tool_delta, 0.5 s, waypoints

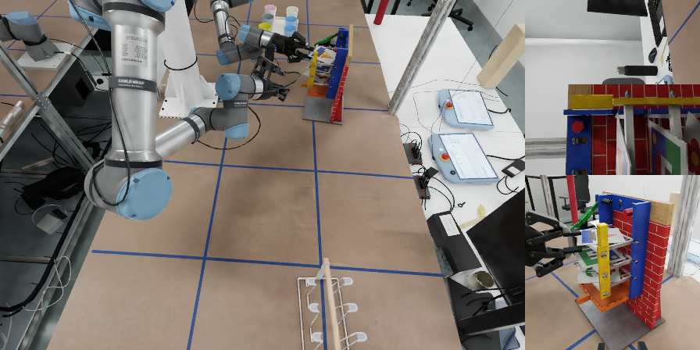R 88 696 885, 61 50 61, 70 0 -71, 32. L 212 698 1132, 93 7 -36, -7 100 2, 35. Camera 972, 1 82 58, 100 -1 0

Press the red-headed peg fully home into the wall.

R500500500500501500501 L495497472498502501499
